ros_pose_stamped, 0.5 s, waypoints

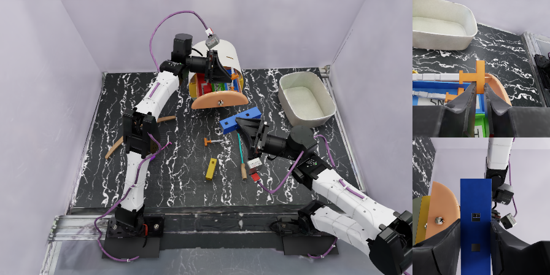R 241 -56 301, 31 95 0, 0 0 100, 32. L 465 -42 272, -9 -99 -10, -93 5 37, 10. Camera -178 25 951, 50 2 -86, 0 -100 -3
right_pose: {position: {x: 0.2411, y: -0.0555, z: 0.3008}, orientation: {x: 0.111, y: 0.698, z: 0.699, w: 0.114}}
right_gripper: {position: 0.0320}
left_pose: {position: {x: 0.4652, y: -0.0417, z: 0.2719}, orientation: {x: 0.595, y: -0.442, z: 0.349, w: 0.573}}
left_gripper: {position: 0.0101}

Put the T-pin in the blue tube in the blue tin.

right_gripper: {position: 0.0000}
left_pose: {position: {x: 0.4696, y: -0.0401, z: 0.2466}, orientation: {x: 0.585, y: -0.452, z: 0.353, w: 0.574}}
left_gripper: {position: 0.0000}
